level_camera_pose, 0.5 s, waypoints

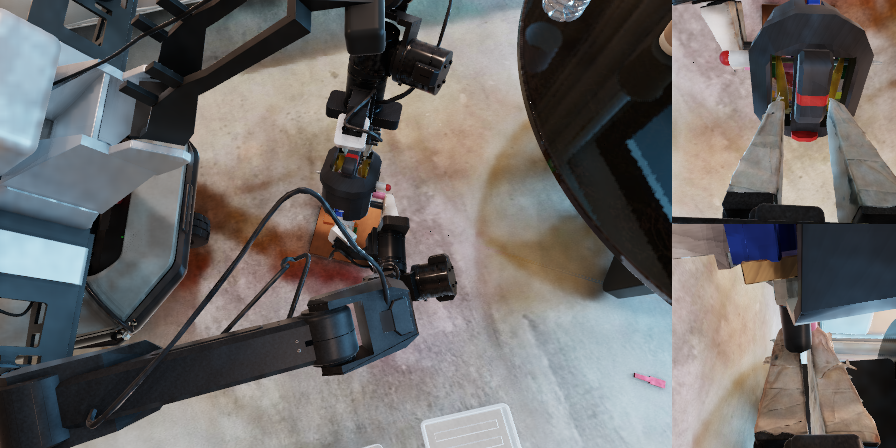R 98 795 325, 3 19 98, 15 -97 19, 4. L 34 657 367, -8 94 -32, -97 0 23, 29. Camera 987, 0 94 33, 100 0 0
R525699331503519598515403519004 L509664342492594468403500523029

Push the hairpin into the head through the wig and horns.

R528698330502518598514403518003 L509664342492594468403500523028
